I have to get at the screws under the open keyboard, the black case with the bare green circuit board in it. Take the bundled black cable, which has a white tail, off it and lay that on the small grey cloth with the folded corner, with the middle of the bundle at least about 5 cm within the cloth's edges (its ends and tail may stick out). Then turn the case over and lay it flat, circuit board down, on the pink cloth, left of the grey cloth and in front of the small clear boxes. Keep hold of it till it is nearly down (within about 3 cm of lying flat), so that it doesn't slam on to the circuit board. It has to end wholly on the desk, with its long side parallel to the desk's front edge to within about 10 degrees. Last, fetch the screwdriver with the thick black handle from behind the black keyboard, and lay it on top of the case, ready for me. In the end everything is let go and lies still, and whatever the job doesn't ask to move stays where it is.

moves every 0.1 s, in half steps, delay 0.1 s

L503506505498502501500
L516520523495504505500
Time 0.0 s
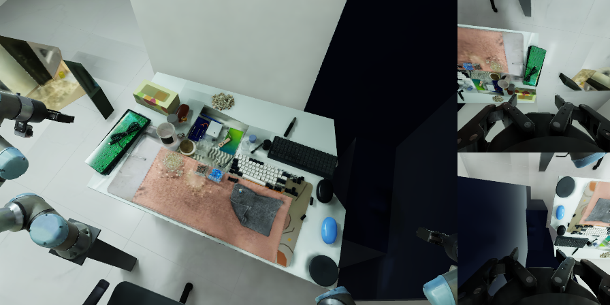C562 R657719297518588545405504532088 L346721402514588546405499531088

L533544545490510509500
L549572568487514514500
L557600582481520515500
L562626593478522518500
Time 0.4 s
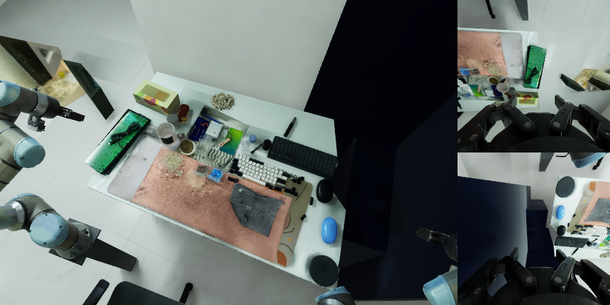C562 R657719297518588545405504532088 L352730411512591540407496537088

L559652596474524517500
L556672593474526517500
L547686585471526516500
L538692573473526514500
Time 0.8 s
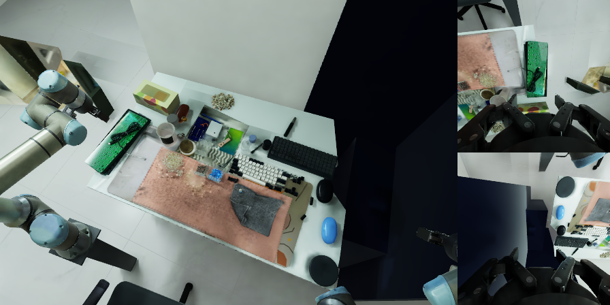C562 R657719297518588545405504532088 L364762430505598521416493554088

L526690557472524512500
L517676541475522509500
L510654528479518506500
L505618517485514504500
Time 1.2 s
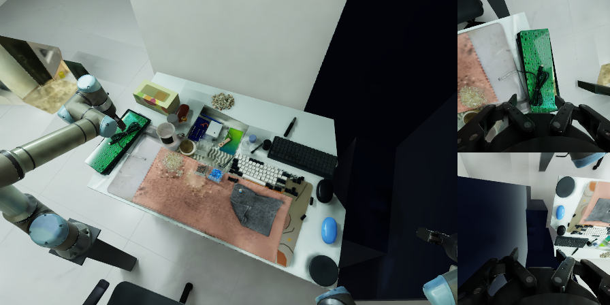C562 R657719297518588545405504532088 L367791438501600506424497565088

L501576510490508503500
L501532504496504501500
L501508502
hold
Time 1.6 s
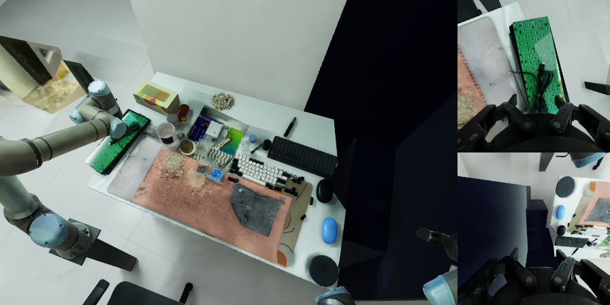C562 R657719297518588545405504532088 L368804439500600500428500569088

hold
hold
L497510505500500500475
L496518509500500500475
L497526511500500500475
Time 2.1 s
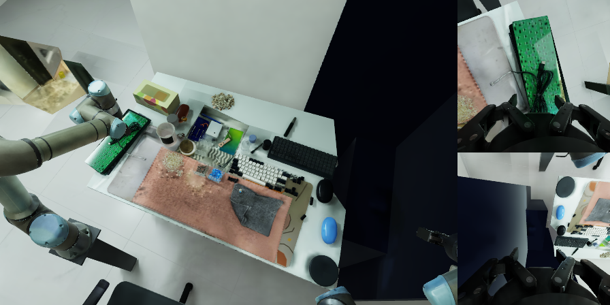C562 R657719297518588545405504532088 L368806440500600500428500569072

L499524511500500500490
L499522511
L496520509
L498514509
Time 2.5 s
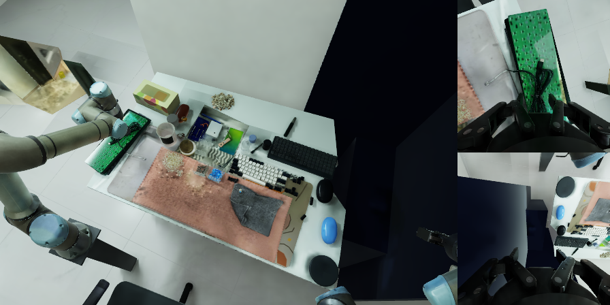C562 R657719297518588545405504532088 L367809442500600500428500569063

L499514504
L501514502
L500514500
L500514500
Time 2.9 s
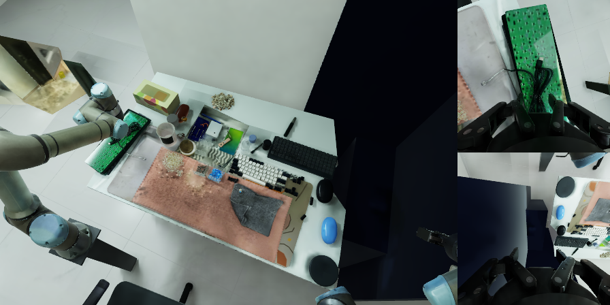C562 R657719297518588545405504532088 L367812442500600500428500569063

L500514500
L500514500
L500510500
L500510500
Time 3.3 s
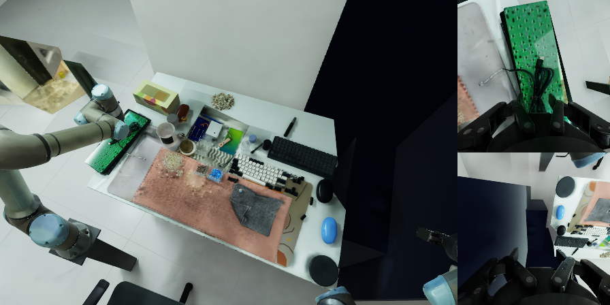C562 R657719297518588545405504532088 L367813442500600500428500569063

L498510501
L498510501
L498508501
L500508500
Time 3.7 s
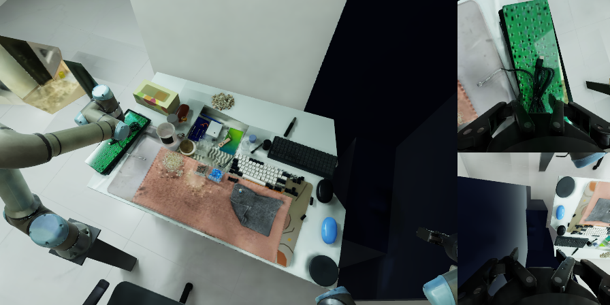C562 R657719297518588545405504532088 L367815443500600500428500569063

L500508500
L500508500
L499508498
L499508498
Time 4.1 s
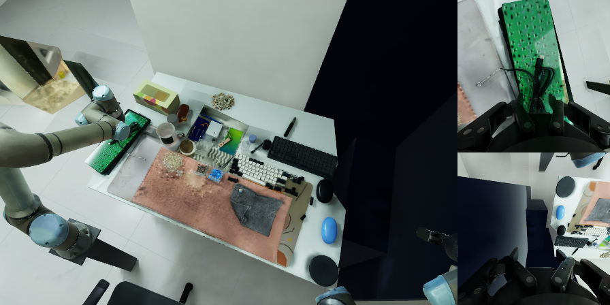C562 R657719297518588545405504532088 L367816443500600500428500569063

L500508500
L500508500
L500508500
L500506500
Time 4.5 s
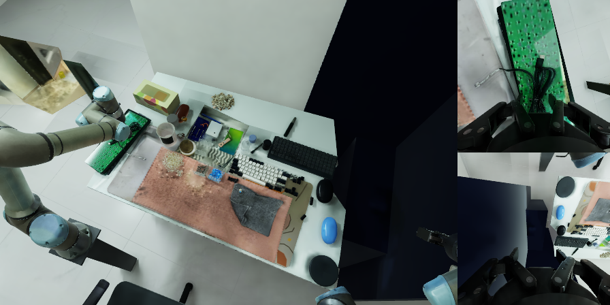C562 R657719297518588545405504532088 L367817443500600500428500569063

L500504500
hold
hold
hold
L500502500498500501460
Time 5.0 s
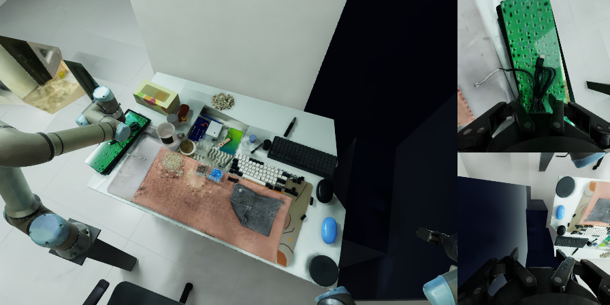C562 R657719297518588545405504532088 L367817443500600500428500569063

L500502500498500501460
L500500500500500500460
L500500500500500500460
L500498500500500500465
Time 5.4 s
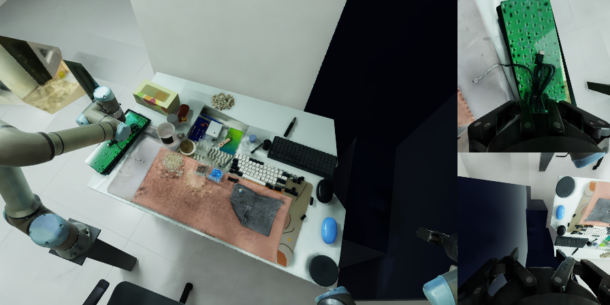C562 R657719297518588545405504532088 L367817443500600500428500569036

L500498500500500500465
L500500500500500500465
hold
hold
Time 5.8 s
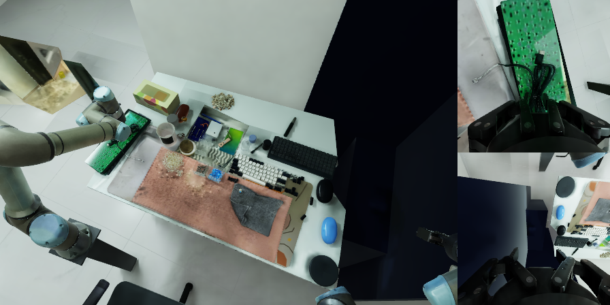C562 R657719297518588545405504532088 L367817442500600500428500569036

hold
hold
L501460502
L501420502
L518382491
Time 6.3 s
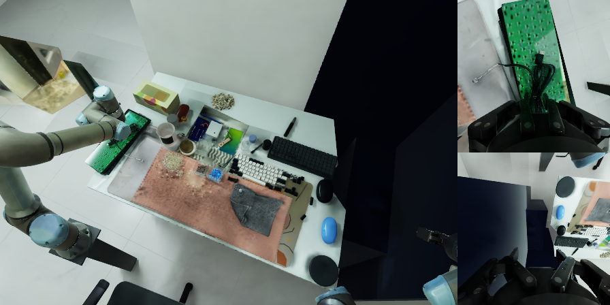C562 R657719297518588545405504532088 L367811443500600499428500569036

L534380479
L542384449
L535392431
L531398415
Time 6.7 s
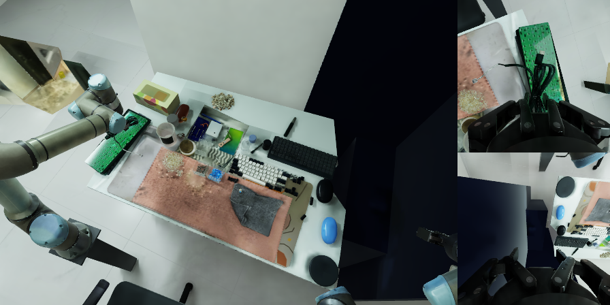C562 R657719297518588545405504532088 L373790435500600500428500569036

L529400414
L529400414
L529398414
L531398413
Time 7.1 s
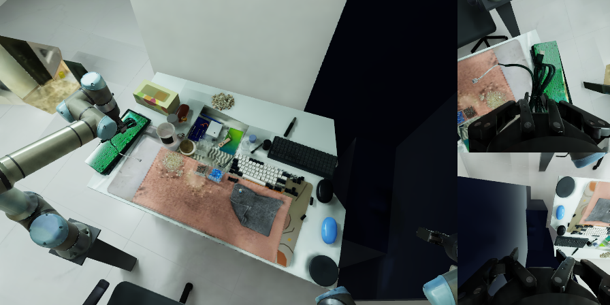C562 R657719297518588545405504532088 L377774422500600499428500569036

L531396413
L519434445
L508472477
hold
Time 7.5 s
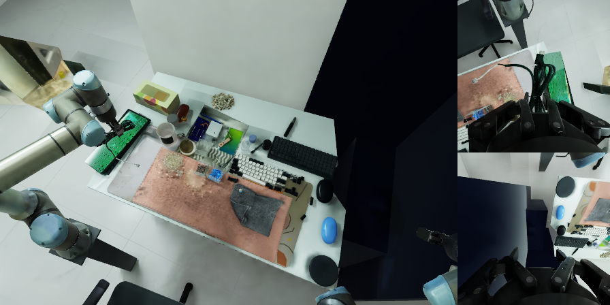C562 R657719297518588545405504532088 L382759409500600500428500569036

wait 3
L509502504
L537502509500496500490
L583502517500492500490
L632504523500488500490
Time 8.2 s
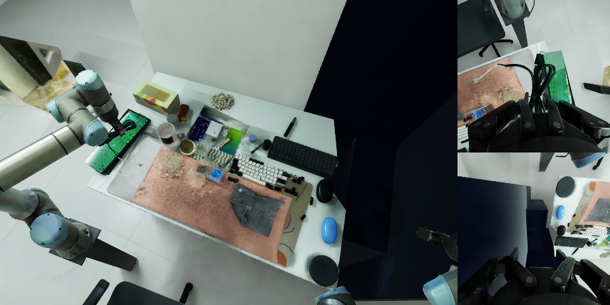C562 R657719297518588545405504532088 L388760410500600500426500567036

L675512521500486500490
L712522512500484500490
L743536495500480500490
L768550472500478500490
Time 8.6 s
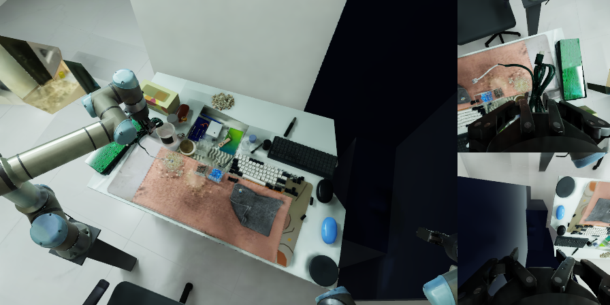C562 R657719297518588545405504532088 L424763413500600499420500560036

L785568442502476499490
L791584412502476499490
L685558434500484500490
L679568417500486500490
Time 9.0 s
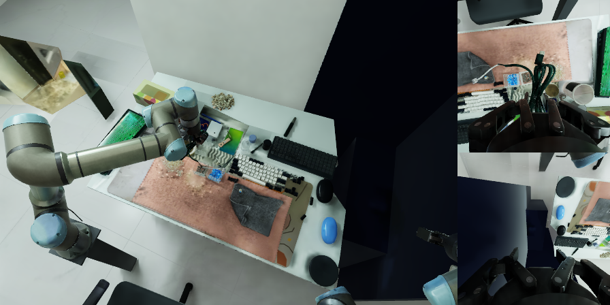C562 R657719297518588545405504532088 L473776400500600500412500548036

L691584387500484500490
L671574396500486500490
L650578387500484500490
L649590369500484500490
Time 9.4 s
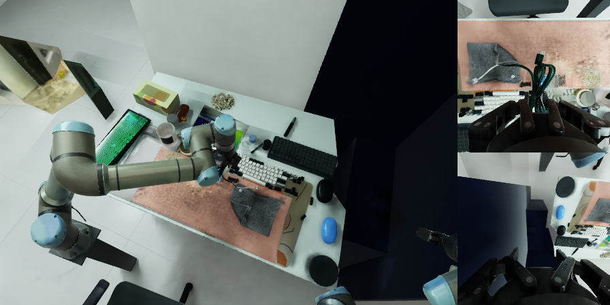C562 R657719297518588545405504532088 L499788385499600500408500540036

L689620317500480500490
L649612330500484500490
L614596352500486500490
L579574384500490500490
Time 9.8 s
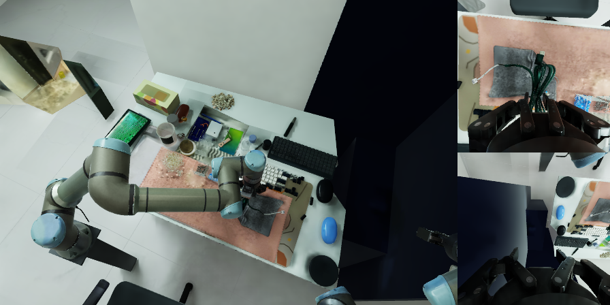C562 R657719297518588545405504532088 L529809353500600500405500530036

L547546427500494500490
L520520468
L506506492
hold
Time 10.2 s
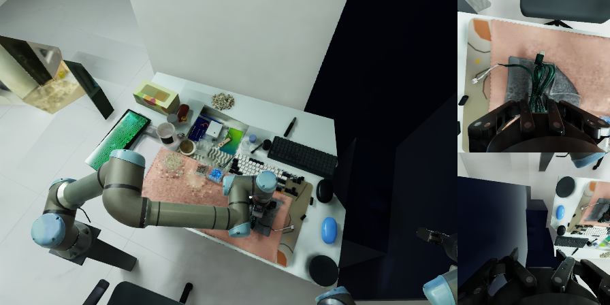C562 R657719297518588545405504532088 L534814344500600500404500527036

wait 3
L499506498
L499510496
L497514497
L497516497
L497514497
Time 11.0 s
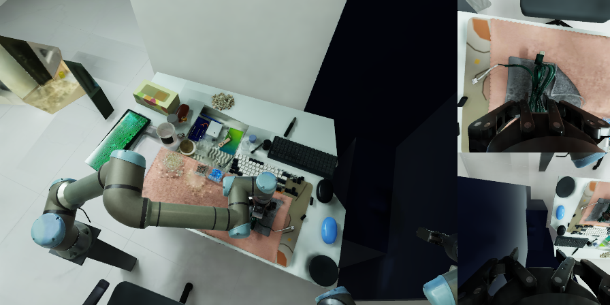C562 R657719297518588545405504532088 L534816344500600500404500527036

L497514497
L497512497
L498512499
L499510498
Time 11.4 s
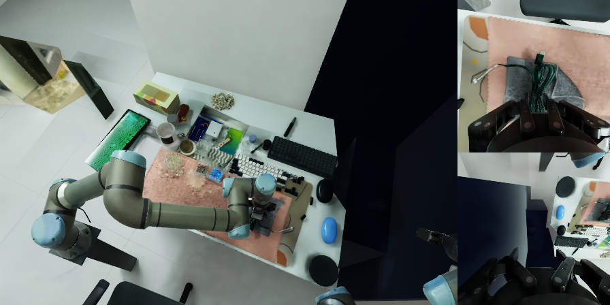C562 R657719297518588545405504532088 L534818343500600500404500527036

L498508499
L497508497
L497506497
L499506498
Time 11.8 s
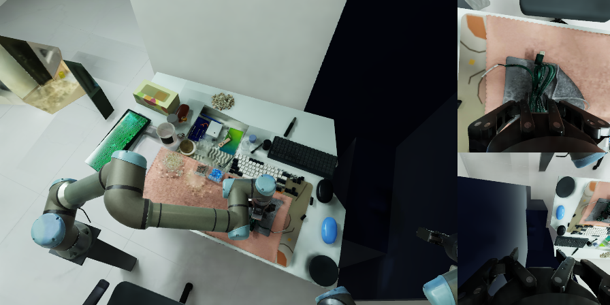C562 R657719297518588545405504532088 L534819343500600500404500527036

L499506498
L498508499
L498506499
L498506499
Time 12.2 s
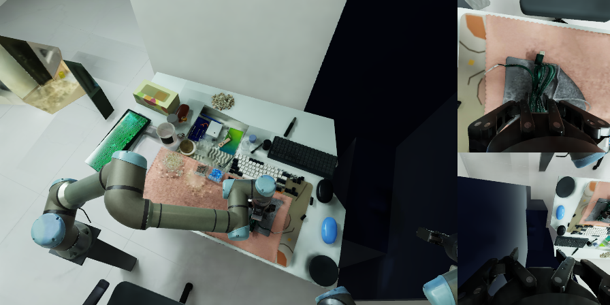C562 R657719297518588545405504532088 L534820343500600500404500527036

L499506498
L498508499
L498508499
L498506499
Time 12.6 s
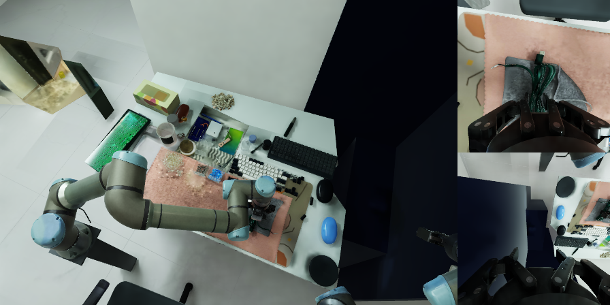C562 R657719297518588545405504532088 L534821343500600500404500527036

hold
hold
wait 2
L498502501500498500525
L500500500500498500525
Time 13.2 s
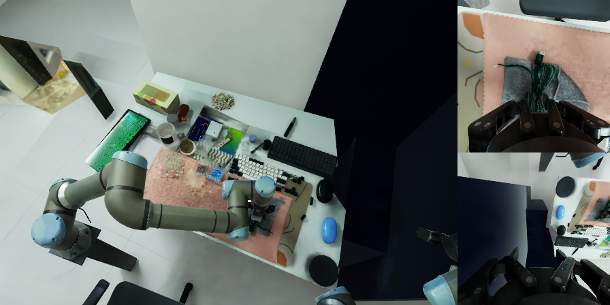C562 R657719297518588545405504532088 L534822342500600500404500527035

L500498500500498500525
L500496500500500500519
L500460500500500500507
L500422500
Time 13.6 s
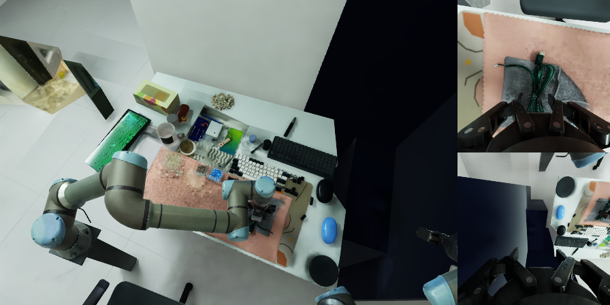C562 R657719297518588545405504532088 L533821342499600500404499527060

L480388511
L459382523
L433386505
L426390478
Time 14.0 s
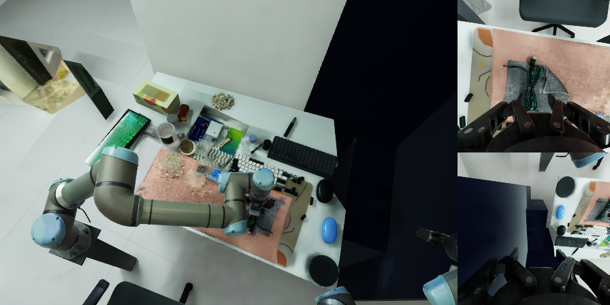C562 R657719297518588545405504532088 L527802345499600500404499527060

L420394455
L419392453
L420392455
L420394455
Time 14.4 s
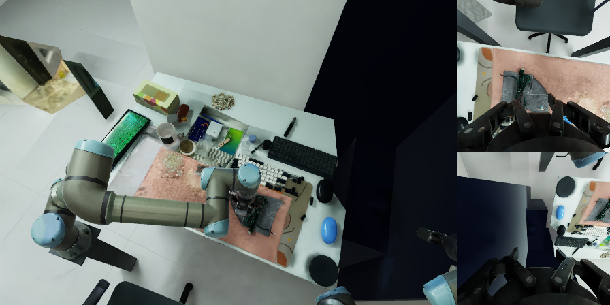C562 R657719297518588545405504532088 L513783336499600500404499527060

L422394455
L419394453
L449430470
L478468487
